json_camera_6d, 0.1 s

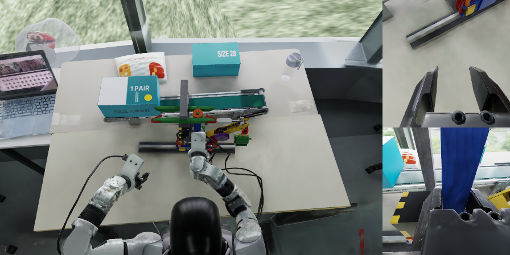R 22 13 1002, 1 -75 67, 100 1 -1, 24. L -169 154 958, 34 -16 93, 86 46 -24, 38. Camera 1063, -2 -45 -90
{"right": {"position": [0.022, 0.013, 1.002], "rotation": [-0.003, -0.666, -0.746, 1.000, 0.006, -0.008], "gripper": 0.024}, "left": {"position": [-0.169, 0.154, 0.958], "rotation": [0.390, -0.874, -0.289, 0.856, 0.460, -0.235], "gripper": 0.038}}

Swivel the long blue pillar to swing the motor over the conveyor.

{"right": {"position": [0.020, 0.013, 1.001], "rotation": [-0.044, -0.663, -0.748, 0.994, -0.100, 0.031], "gripper": 0.000}, "left": {"position": [-0.169, 0.154, 0.958], "rotation": [0.391, -0.874, -0.290, 0.855, 0.461, -0.236], "gripper": 0.038}}
